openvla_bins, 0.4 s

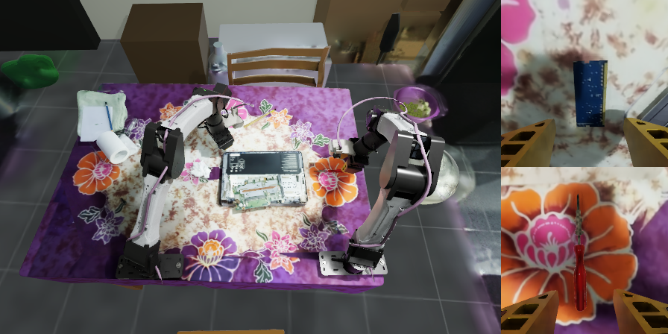R 331 -15 972, -34 46 82, -1 -87 49, 45. L -112 -105 1050, 9 43 90, 58 72 -39, 58. Camera 896, -1 -49 -87

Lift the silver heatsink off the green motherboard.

65 142 97 124 81 137 124 155 178 81 140 187 145 158
